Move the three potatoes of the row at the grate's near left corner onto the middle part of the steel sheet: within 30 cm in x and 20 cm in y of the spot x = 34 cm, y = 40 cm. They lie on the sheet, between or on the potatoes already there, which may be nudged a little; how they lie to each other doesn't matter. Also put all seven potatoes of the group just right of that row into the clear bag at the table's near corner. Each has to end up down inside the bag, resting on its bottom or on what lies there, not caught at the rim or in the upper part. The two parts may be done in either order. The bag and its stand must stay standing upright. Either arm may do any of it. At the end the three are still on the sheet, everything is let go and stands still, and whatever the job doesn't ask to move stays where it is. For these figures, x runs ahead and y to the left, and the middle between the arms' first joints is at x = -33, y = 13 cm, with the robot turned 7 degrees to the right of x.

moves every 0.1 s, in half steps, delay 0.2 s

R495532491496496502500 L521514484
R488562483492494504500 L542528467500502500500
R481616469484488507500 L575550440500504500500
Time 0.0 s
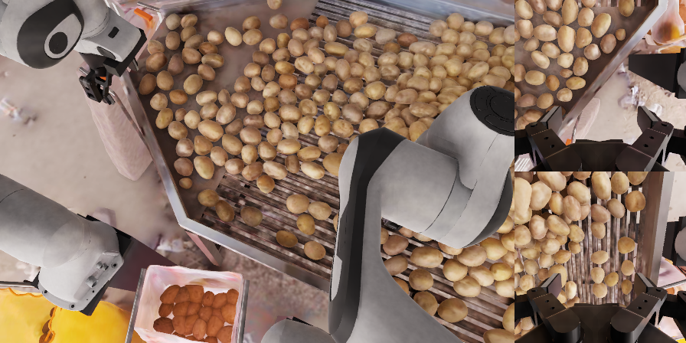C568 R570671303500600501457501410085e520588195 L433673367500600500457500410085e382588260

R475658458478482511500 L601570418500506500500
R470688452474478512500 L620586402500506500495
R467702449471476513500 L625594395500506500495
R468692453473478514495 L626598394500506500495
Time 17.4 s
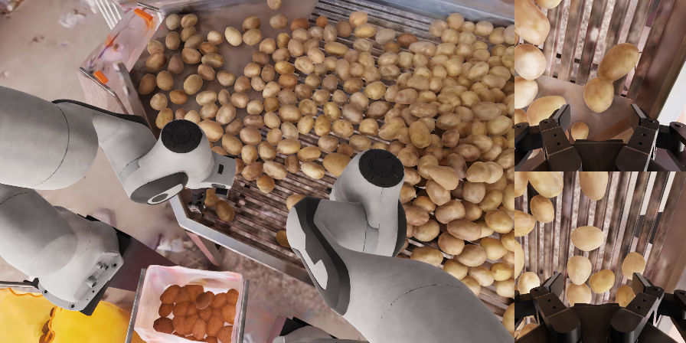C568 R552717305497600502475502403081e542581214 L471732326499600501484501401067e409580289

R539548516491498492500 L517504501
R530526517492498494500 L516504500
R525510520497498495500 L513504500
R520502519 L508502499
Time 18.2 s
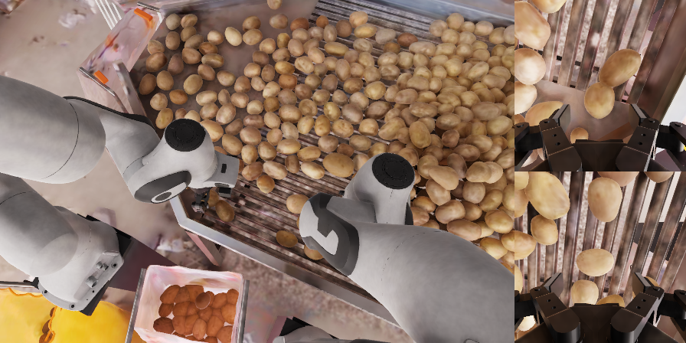C568 R559726307499600501476501403081e543580228 L473733326499600500485500401067e412581292

R506504499
R504500498
R503498497
R503498497
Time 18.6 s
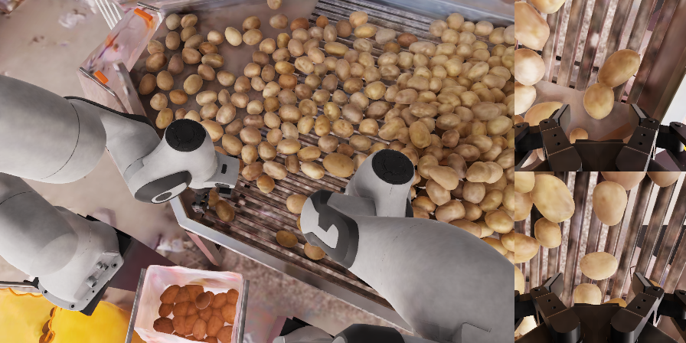C568 R560726308500600500476500403081e543580231 L473733325499600500485499401067e412581292

hold
hold
hold
R497498497
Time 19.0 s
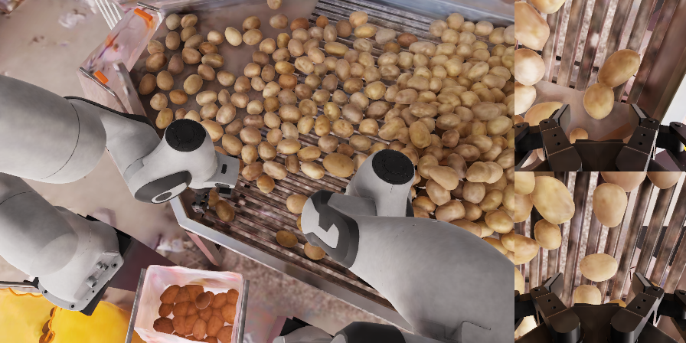C568 R561726308500600500476500403081e543580231 L473733325499600500485499401067e412581292

R496498499
R496498499
R496498499
R496498499
R497498497
R497498497
R497498497
R497500497
hold
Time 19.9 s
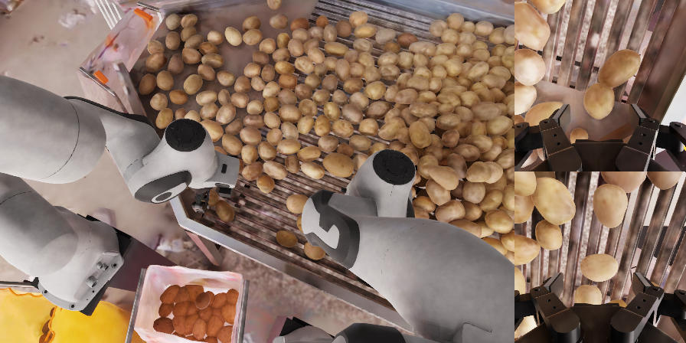C568 R561726308500600500476500403081e543580231 L473733326499600500485500401067e412581292

hold
hold
hold
hold
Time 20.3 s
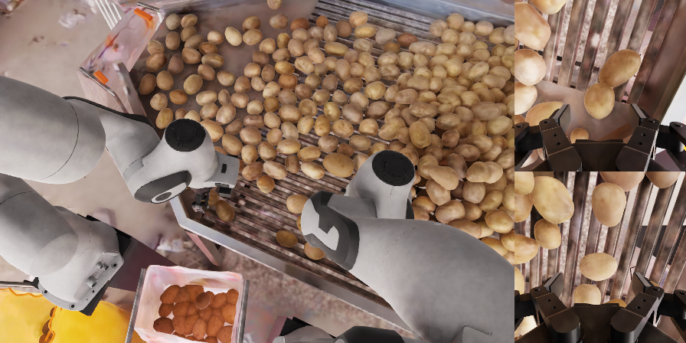C568 R561726307500600500476500403081e543580231 L473733326499600500485500401067e412581292

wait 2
R500530500 L500530500
R500560500 L499560502
R500584500 L500584500
R500600500 L502600494493500499500
R503580503 L508582491488498498500
R506556505494496498500 L511560493488496498500
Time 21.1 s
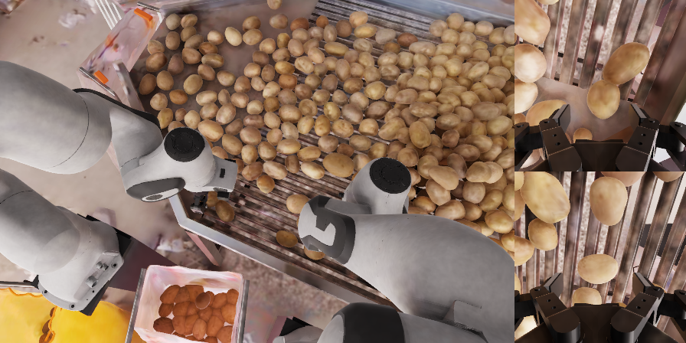C568 R560731307499600502474502403081e543580236 L471738327499600505483505402067e415582298

R507532511497496497500 L517538496490498500500
R506514518 L518522500
R503508518500496500460 L519514502497500500460
R503506515500496500460 L516510503498500499460
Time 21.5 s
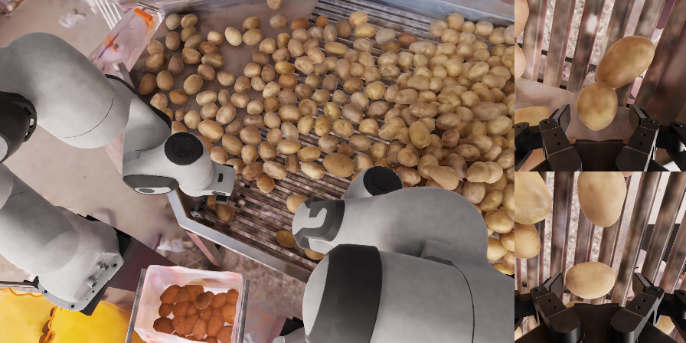C568 R560739306500600500474500403081e542582248 L470745325500600501485501401067e421585310

R503508513498496499460 L513510503498500499460
R502508507497498500460 L510512503497500500460
R503508503497500500460 L506510502499500502460
R504506498497500500460 L504510501497500500460e512508517
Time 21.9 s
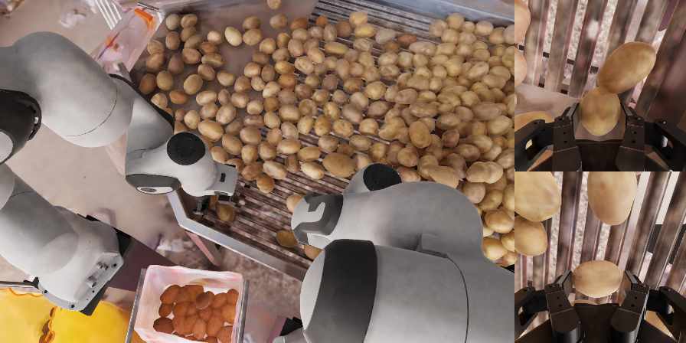C568 R560739308500600501476501403058e542583249 L472745326500600501485501401045e422586311

R504506498498500499460 L504510501497500500460
R504506498498500499460 L504510501497500500460
R504506498 L504510501
R504506498 L504510501
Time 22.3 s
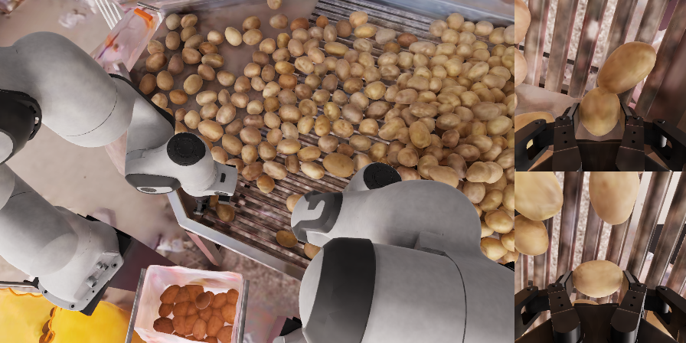C568 R560739308500600501476501403056e542583249 L472745326500600501485501401044e422586311

R504506498 L504510501
R504506498 L504510501
R504474498 L504478501
R504444498 L504444501
R488392495 L503394515e419462327
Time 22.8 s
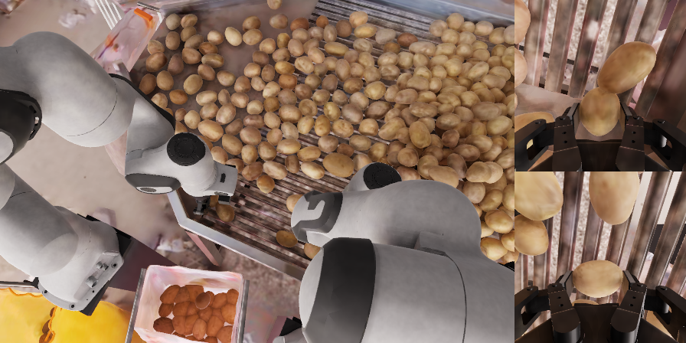C568 R560739308500600501476501403056e542583248 L472745326500600501485501401044e421585310

R471348491499502502490 L492346535503508503490e380464272
R420346481499502502490 L489336589509516502490e386468295
R378364469500500500490 L493334631511524499490e402478339
R339410456498498496490 L498372666513528497490
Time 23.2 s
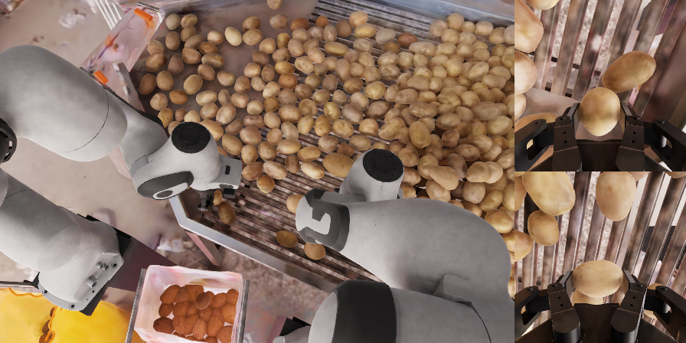C568 R558729309500600498478498402056e543581237 L475738327500600497487497401044e417583302

R318454444497496495490 L495424685511528499490
R312482439494496495490 L493472694506528502490
R317496440491496495490 L499500693500528503490
R324498443491498495490 L507512693497528503490
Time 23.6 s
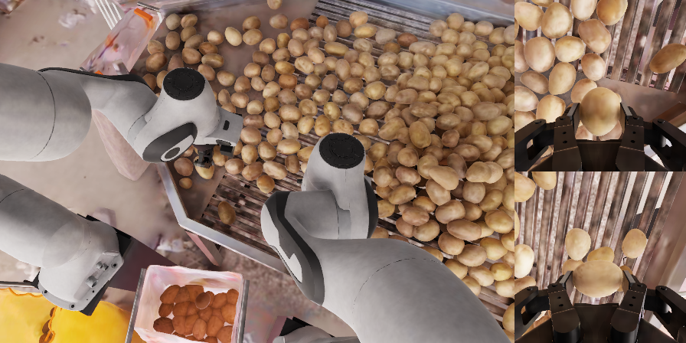C568 R534715307500600497482497402056e542580217 L477718351503600507475507403044e409581290

R329498447492498494490 L517516693497528500490
R335504437489498491490 L522514694497530500490
R339510428488498490490 L525512697500530500490
R357522403486498486490 L524508698502530501490
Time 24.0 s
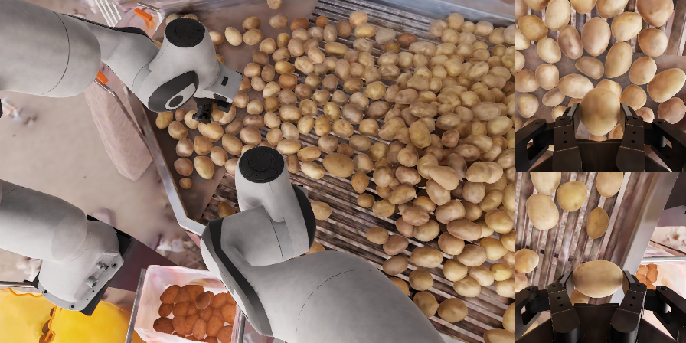C568 R504715299501600495487495401056e540580217 L476717381503599510463511408044e412583308

R372532385484498482490 L525506699502530501490
R398544362484500479490 L524504701502530504490
R417550352485500477490 L523502702503530503490
R437572360488502480490 L524502704503530503490
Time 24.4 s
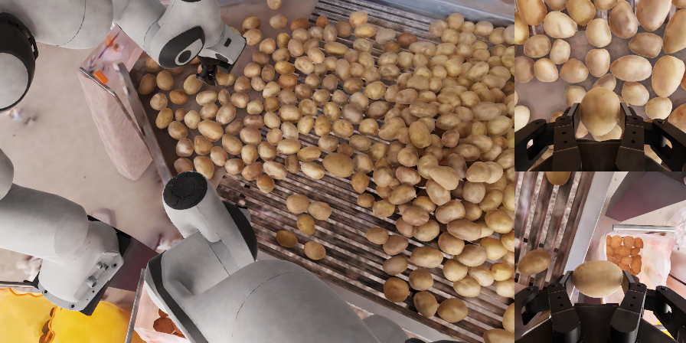C568 R480719284506599489492490401056e534580223 L479717410505599513452514414044e414590328

R452590373491504480490 L524502706503530503490
R469618412497510485490 L523502708503530503490
R479640444499512489490 L525500712504530501490
R492656472502514491490 L525500709504530501490
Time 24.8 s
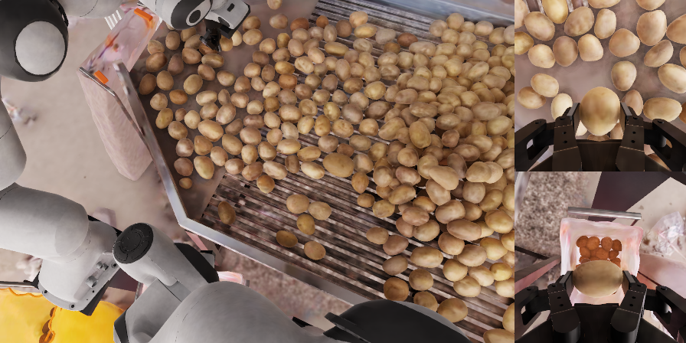C568 R469729262515598484494485401056e525581230 L481717438506599516440516421044e416602344

R497664487504514493490 L525502709504528501490
R498658496502512494490 L522530678504524501490
R498648499501510496490e372608618 L524554654506520499490
R496634502501508496490e384608588 L522568612504514498490
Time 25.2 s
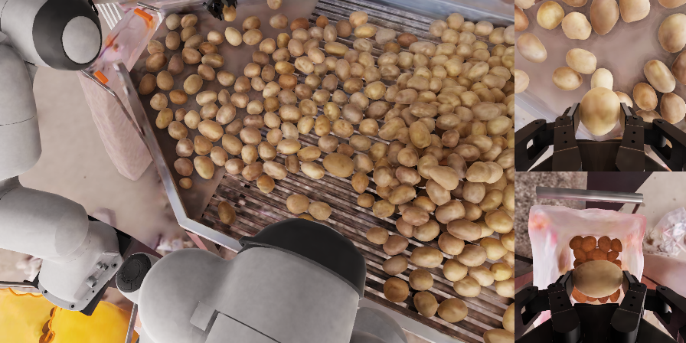C568 R467750256518597486490487401056e507588247 L483719465507598517431517430044e419619358

R493624505501506498490 L516578572503510500490
R492618506 L511578543501506498490
R492616506 L506572528
R492620504 L504554524
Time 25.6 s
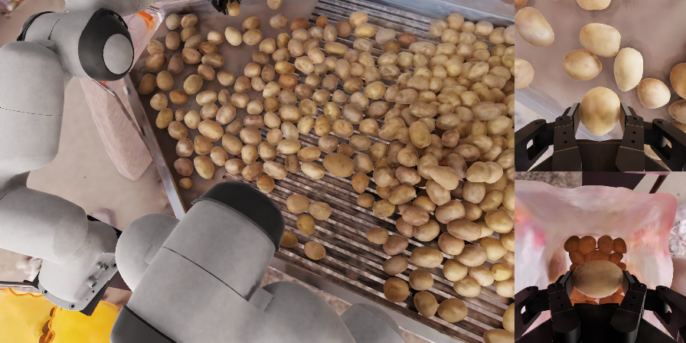C568 R468770254519597484487487402056e490603261 L486732479508598518427518434044e424640366

R493624502 L501538524504504498490
R492630501 L501526524504506498490
R493636499 L499526520504504498490
R490636500 L500536513
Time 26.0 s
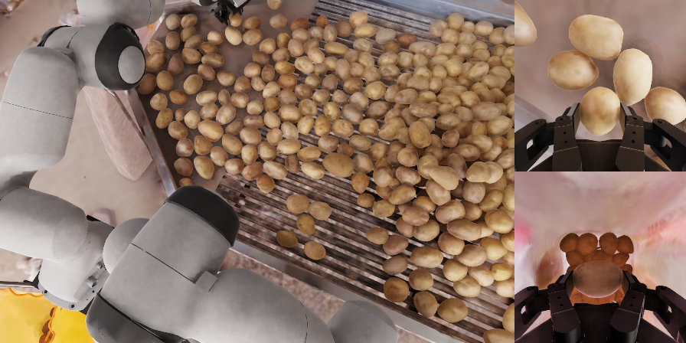C568 R468787253519597484487487402056e477619264 L486742480507598518427517434044e426650368

R490636500 L501546508
R487622503 L502538504
R486606504 L502518510
R484568507 L502494517
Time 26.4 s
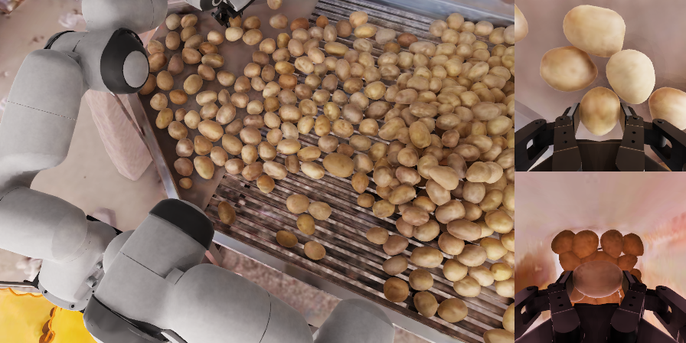C568 R469806252520597484487487402056e468638265 L486748480507598518426517435044e426653368

R483536512 L501490514
R481510513 L501490514501504498515
R481494513504504501490 L500492513501504498515
R484488513504504501518 L501492511501504498515
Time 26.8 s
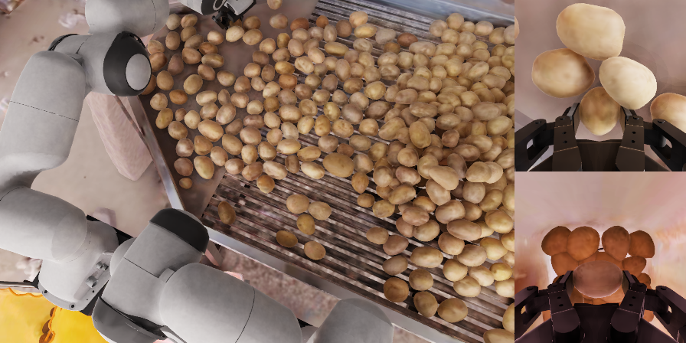C568 R469818251520597484487486402056e465651266 L486750480507598518426518435044e427655368

R488488511503504500518 L499492507500502497509
R491488508503504500518 L500494503
R495488506502502501512 L500496497
R499490504 L501498496
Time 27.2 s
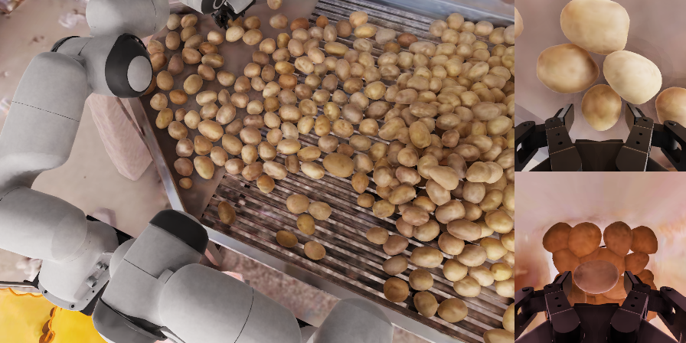C568 R467818252519597485486487402066e465652265 L486749482508598520425519436059e427657368

R502492501 L499500494
R504494498 L498500496
R507496495
R507496495
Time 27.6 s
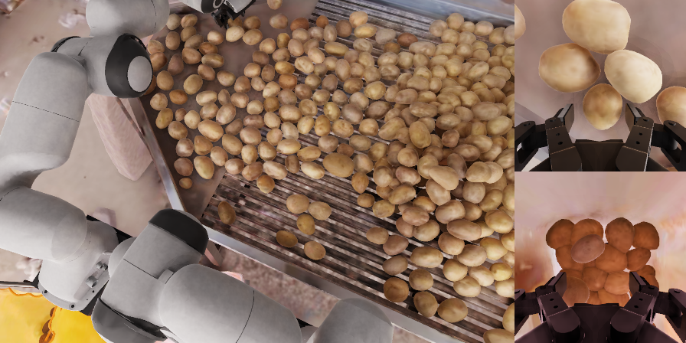C568 R466817253518597486485488402074e465651265 L486749482508598519425519436059e427657368

R504498498
hold
hold
R499468504500500500493
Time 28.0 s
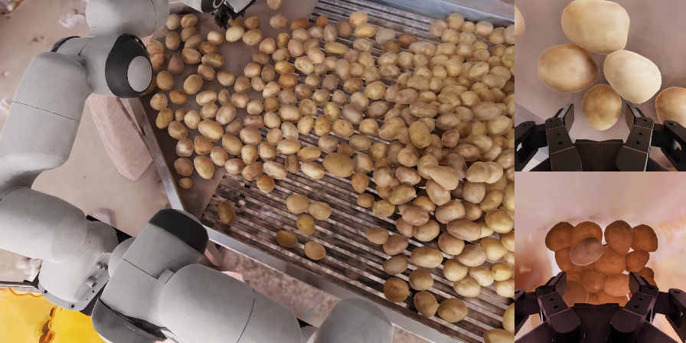C568 R467817252519597485485488402074e465650265 L486749482509598519426519436059e427657368

R501436506500500500493
R501394508500500500487
R503362513498500499491
R507342514498500499485 L501468498
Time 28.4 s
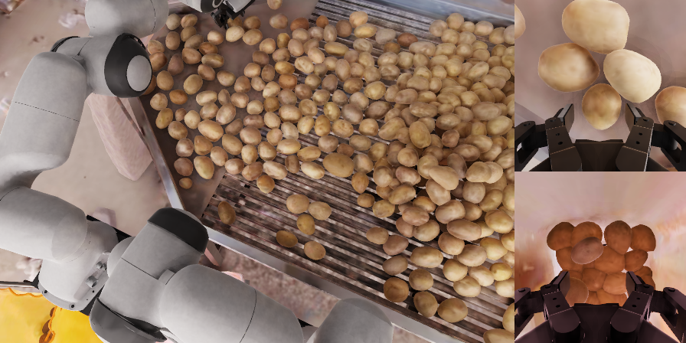C568 R466813253518597486485488402065e466646265 L486749482509598519426519436059e427657368

R510332513497502497491 L500434497
R511328509497502497491 L499382486
R513328506 L496342471
R515330504 L491352417495502506500
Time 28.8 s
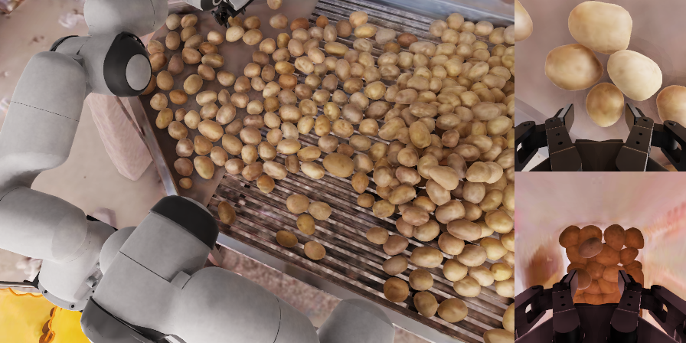C568 R465794255518597486485489402048e473627264 L487745483510598519426520436059e426654368

R514376501 L484398409494502508500
R515378504 L477428362491502508500
R515368504500496497500 L473468322491500508500
R512346507503498497500 L471488290492500506500
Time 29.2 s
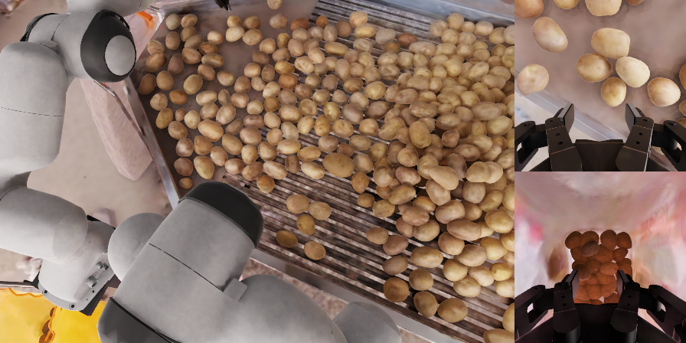C568 R465772255518597486484489402045e488605261 L489725478510598519424520438059e424637365

R513316519510500498500 L464498266492500506500
R517296527514500499500 L455510246490500510500
R537300559517502501505 L448522232488500511500
R554314589517506504505 L446522235491500511500
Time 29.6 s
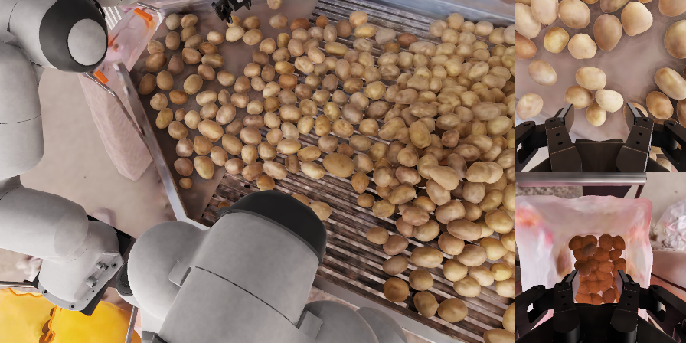C568 R465752256519597487482490402045e505591251 L492719457510598516422518440059e420617356

R573352625512510510510 L447508252494498508500
R587388646507512514507 L450494268498498506500
R607422650497514516511 L451486279499496504500
R621446643492516516506 L453484283502496504500
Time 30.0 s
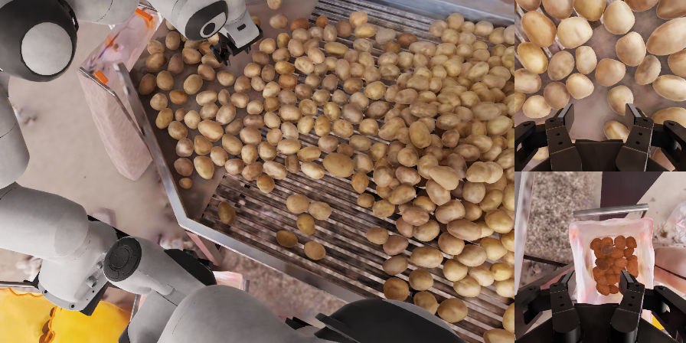C568 R470726270517598496478499402055e527580227 L491723421506599508418510443059e418600342

R643464613486516517507 L455484284502496504500
R659476587483516514500 L457486288502498504500
R675486551480514512500 L458486292502498504504
R683490526480512512500 L460486296505496504500
